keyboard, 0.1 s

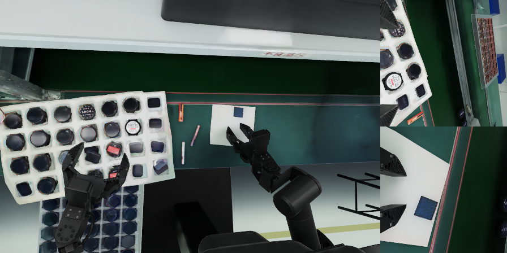R 332 878 9, -17 78 60, 96 1 27, 47. L -116 688 -39, 22 59 78, 96 1 -27, 108. Camera 895, 17 99 2, 99 -17 0

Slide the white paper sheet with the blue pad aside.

R> d6 x1
